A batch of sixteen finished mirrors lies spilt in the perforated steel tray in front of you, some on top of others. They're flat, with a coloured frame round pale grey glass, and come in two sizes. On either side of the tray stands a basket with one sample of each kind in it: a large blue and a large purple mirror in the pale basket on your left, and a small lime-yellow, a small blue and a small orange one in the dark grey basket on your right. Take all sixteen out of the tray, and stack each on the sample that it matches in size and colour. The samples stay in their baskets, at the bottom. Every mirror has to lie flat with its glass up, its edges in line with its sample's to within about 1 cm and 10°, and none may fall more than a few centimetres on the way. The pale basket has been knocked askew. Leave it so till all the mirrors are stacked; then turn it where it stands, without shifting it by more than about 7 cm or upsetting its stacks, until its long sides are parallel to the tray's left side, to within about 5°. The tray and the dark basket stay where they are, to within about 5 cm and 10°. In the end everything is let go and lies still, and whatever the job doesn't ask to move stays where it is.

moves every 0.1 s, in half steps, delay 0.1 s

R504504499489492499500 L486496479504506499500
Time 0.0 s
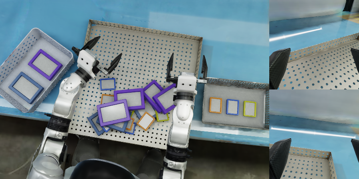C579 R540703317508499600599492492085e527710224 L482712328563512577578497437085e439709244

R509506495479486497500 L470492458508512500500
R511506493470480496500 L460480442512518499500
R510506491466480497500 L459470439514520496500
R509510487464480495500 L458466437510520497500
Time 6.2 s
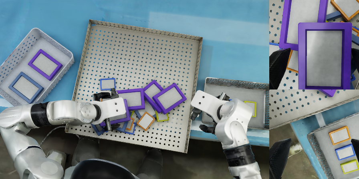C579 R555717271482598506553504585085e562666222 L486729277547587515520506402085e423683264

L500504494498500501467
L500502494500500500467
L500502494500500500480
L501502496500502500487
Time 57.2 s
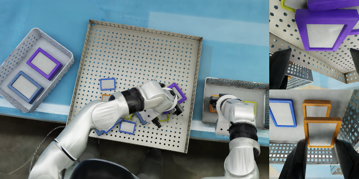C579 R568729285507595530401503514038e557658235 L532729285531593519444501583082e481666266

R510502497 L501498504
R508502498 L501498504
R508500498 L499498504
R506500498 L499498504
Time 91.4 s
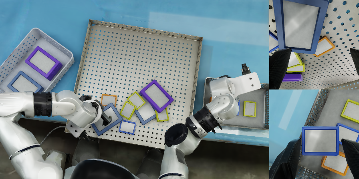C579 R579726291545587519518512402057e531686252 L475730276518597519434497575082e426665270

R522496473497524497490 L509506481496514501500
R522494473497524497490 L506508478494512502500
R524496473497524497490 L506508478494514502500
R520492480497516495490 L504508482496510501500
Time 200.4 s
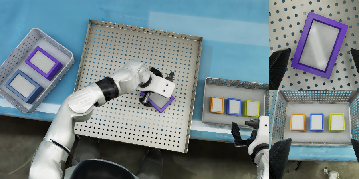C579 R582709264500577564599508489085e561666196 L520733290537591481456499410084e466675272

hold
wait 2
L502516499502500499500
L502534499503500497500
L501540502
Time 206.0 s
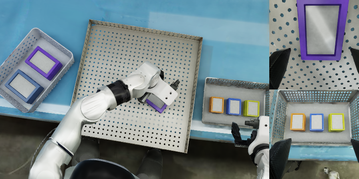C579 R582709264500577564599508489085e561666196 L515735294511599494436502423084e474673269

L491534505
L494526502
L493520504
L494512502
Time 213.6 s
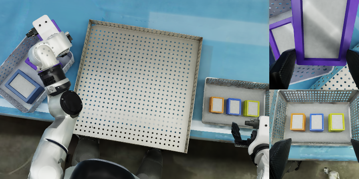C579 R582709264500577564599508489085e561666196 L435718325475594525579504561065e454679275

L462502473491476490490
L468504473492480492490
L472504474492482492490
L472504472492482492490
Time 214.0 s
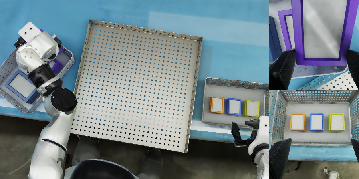C579 R582709264500577564599508489085e561666196 L431720319483597515569501572065e452678275

L476502480495486495490
L479502483496490499490
L482500486496492499490
L482500486496492499490e499486504
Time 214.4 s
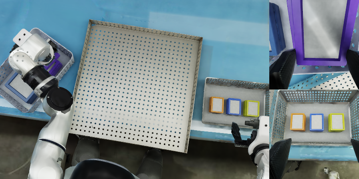C579 R582709264500577564599508489085e561666196 L430722315489599510564499577065e451677275

L482502486496492499490e499486504
L481504484494492502490
L479504483494492502490
L481498491497494503490
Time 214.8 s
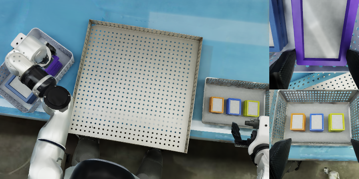C579 R582709264500577564599508489085e561666196 L429723313493600507560499580065e451676276

L482496496
L485494500500500506490
L486492502500500508490
L485492500500500508490
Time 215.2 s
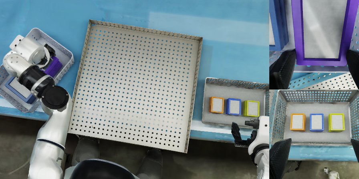C579 R582709264500577564599508489085e561666196 L429723312495600506558498581065e450675276

L485492500500500508490
L488494501500500508490
L492496500
L494498500
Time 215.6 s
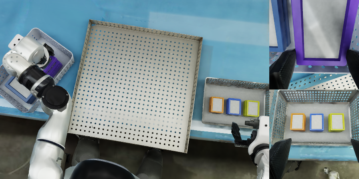C579 R582709264500577564599508489085e561666196 L427722312491599506559500581065e450675276

hold
hold
hold
L500518500
L501534504
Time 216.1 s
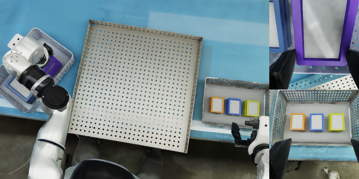C579 R582709264500577564599508489085e561666196 L427723312490599505558501581065e450676276

L503538505
L508532506
L505520505
L507514504
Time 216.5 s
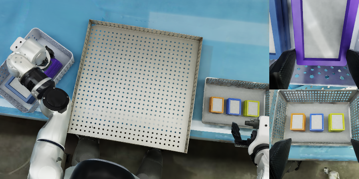C579 R582709264500577564599508489085e561666196 L426729312489599505558502581065e449679275

L505508505
L505506503
L504504501
hold
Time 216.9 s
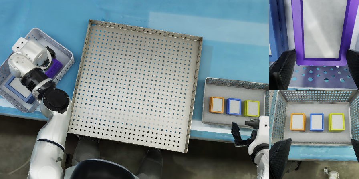C579 R582709264500577564599508489085e561666196 L427730312489599505558502581065e449680274

L502502501501500498514
L504502501501502498514
L504502501501502498510
hold
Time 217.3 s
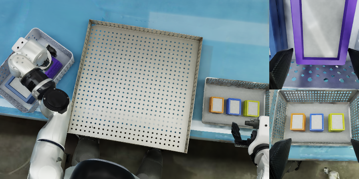C579 R582709264500577564599508489085e561666196 L427730313490599506559501581078e449680274

hold
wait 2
L500490500
L500482500
L500466500
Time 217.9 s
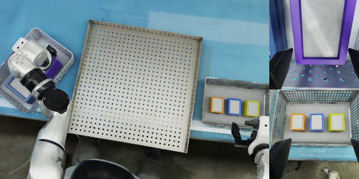C579 R582709264500577564599508489085e561666196 L427729313491599506559500581078e449679275

L498454501
L498452499
L497456497
L497472497
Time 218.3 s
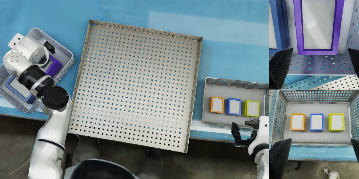C579 R582709264500577564599508489085e561666196 L427721313491599507559500581078e450675276

L498486499
L498496499
hold
hold
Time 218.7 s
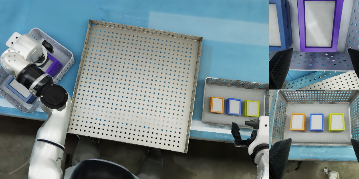C579 R582709264500577564599508489085e561666196 L427720313491599507559500581078e450673276

hold
hold
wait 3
L493506506504486499500
L486512510508472498500
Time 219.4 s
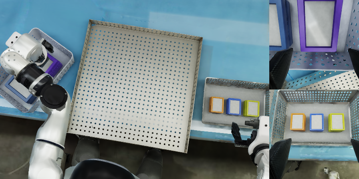C579 R582709264500577564599508489085e561666196 L427719313491599507558500582078e450674276

L478518512512460497500
L476520511514456498500
L474518511514452498500
L472516512514452498500
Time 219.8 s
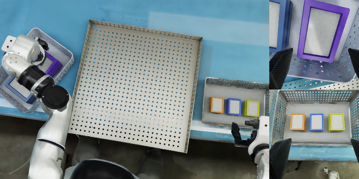C579 R582709264500577564599508489085e561666196 L424722315489599511536494593078e451675276

L471514508514452496500
L472514505514454496500e510502499
L473512501514452496500e512500499
L472512495510452499500
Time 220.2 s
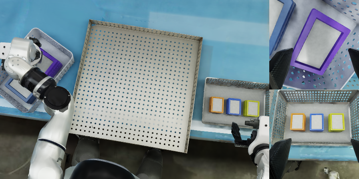C579 R582709264500577564599508489085e561666196 L420725317488598516508485599078e452677275

L474508497510452499500
L474506497510452499500
L476502494510452497500
L478500494512454497500
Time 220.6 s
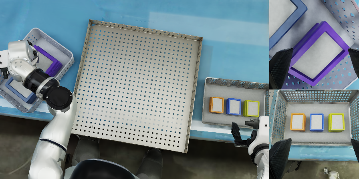C579 R582709264500577564599508489085e561666196 L416726316484597516480480596078e454677275

L479498491512454497493
L480498489510454497493
L480496487509452495490
L480496487509452495494
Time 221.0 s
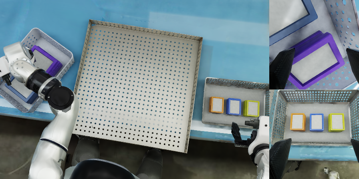C579 R582709264500577564599508489085e561666196 L413726315482597517454476586069e455676275

L481496484509452495491
L481496482509452495494
L481496482509454495491
L480496480509454495494
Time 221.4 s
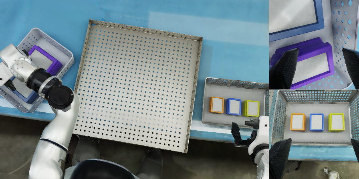C579 R582709264500577564599508489085e561666196 L411726313481597517431474568058e455675276

L480494479509452495491
L481494476507452496494
L481494474507452496491
L483494474507454496493
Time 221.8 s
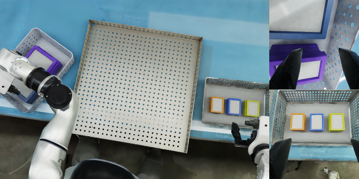C579 R582709264500577564599508489085e561666196 L408725310479597516414474544047e455673276

L485492475507454496491
L484492473507454496494
L484494471507454494491
L486494473509454494494
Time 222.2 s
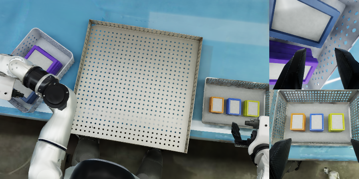C579 R582709264500577564599508489085e561666196 L406723306479597515404477517036e454671277

L486494471509454494494
L486494471507454494500
L485496469507454494500
L488496470507454494500
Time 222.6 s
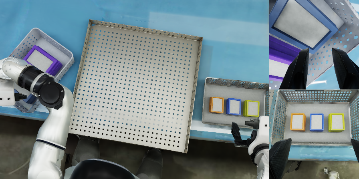C579 R582709264500577564599508489085e561666196 L403722301480597514403481487031e452668277

L490496472507456494500
L487496468507454494500
L487496468507454494500
L488496470509456494500
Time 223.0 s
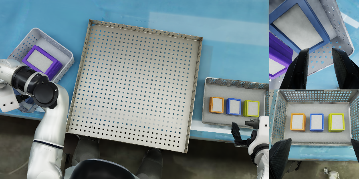C579 R582709264500577564599508489085e561666196 L401721297481597514409488460031e450666277

L490498470508456492500
L490500470506456492500
L492500479503472495500
L493500483503476497500
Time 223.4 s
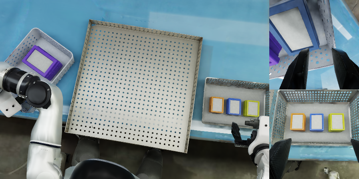C579 R582709264500577564599508489085e561666196 L399721293483597514421495438031e447664277

L493498483503476497500
L490498480503472497500
L494498485502482499500
L494500485502482499500
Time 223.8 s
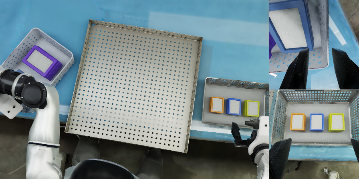C579 R582709264500577564599508489085e561666196 L398721291484598515431499428031e445663277

L491498484501480498500
L490498484503476497500
L493498488502484499500
L497498495501494502500
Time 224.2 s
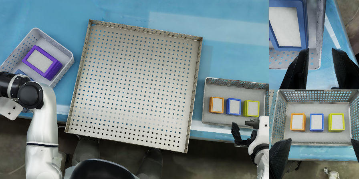C579 R582709264500577564599508489085e561666196 L398721289485598516440504420031e443663277

L494498493
L495498497
L493498498
L493498498
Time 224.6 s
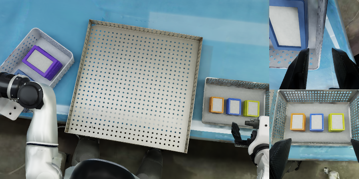C579 R582709264500577564599508489085e561666196 L398721288484598516441504419031e443663277

L495498497
L497500497
L497500497
hold
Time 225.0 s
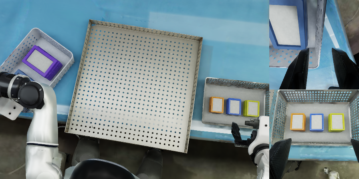C579 R582709264500577564599508489085e561666196 L397721288483597515441503419031e443663277

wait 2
L498518499
L496536499
L502542506
L506538509
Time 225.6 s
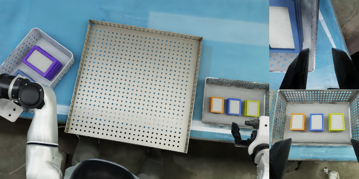C579 R582709264500577564599508489085e561666196 L396725287482597513441500419031e443666277

L506526509
L506520507
L506510507501502498470
L505506503501502498470
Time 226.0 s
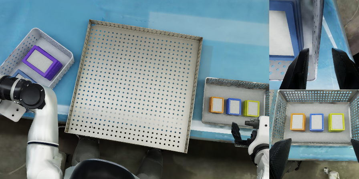C579 R582709264500577564599508489085e561666196 L396728288483597514441501420016e443668276

L503504503501500498485
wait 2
L501502496
L506502492498494501497
L512502491498492501497
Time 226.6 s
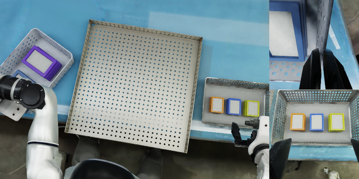C579 R582709264500577564599508489085e561666196 L397729289483597516440503420004e443668277

L519502485498486499497
L524502481499482498497
L529502478499476498497
L533502477498472499497
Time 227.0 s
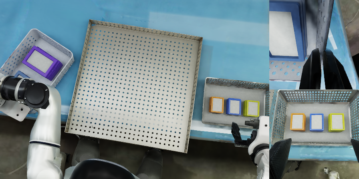C579 R582709264500577564599508489085e561666196 L399729287481597515446503416004e447668277

L537502476498470499497
L539502477498470499497
L539502477499470496497
L538500479499470496497
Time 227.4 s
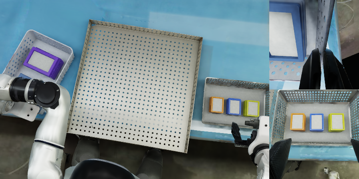C579 R582709264500577564599508489085e561666196 L405729284479597511460502408004e452668277

L538500481499470496497
L540500485499472498497
L534500489499474498497
L528500490499478498497
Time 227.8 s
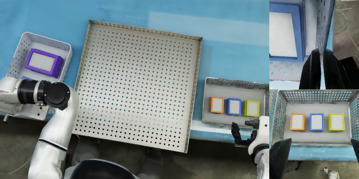C579 R582709264500577564599508489085e561666196 L410729281478597507475502403004e457668277

L523500494499482498497
L521500494499486498497
L515500496499492498497e510486499
L510500497e504486501
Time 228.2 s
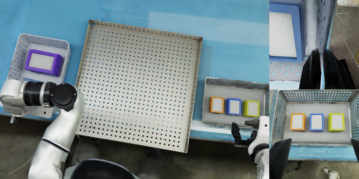C579 R582709264500577564599508489085e561666196 L413729280478597505483502401004e460668276

L506502498499498498527
L501500498500500500527
L502500501502500499519
hold
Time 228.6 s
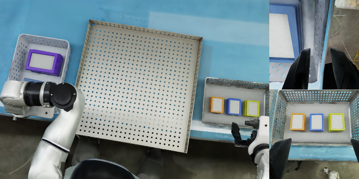C579 R582709264500577564599508489085e561666196 L414729279478597504484500401030e461667276

hold
L503500503
hold
L501490502
L501480502
L499464498
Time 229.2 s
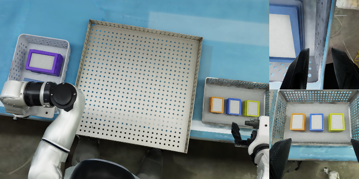C579 R582709264500577564599508489085e561666196 L415728280479598505484501401030e461665276

L497452497
L497448497
L495452495e497448497
L495470495e497464497
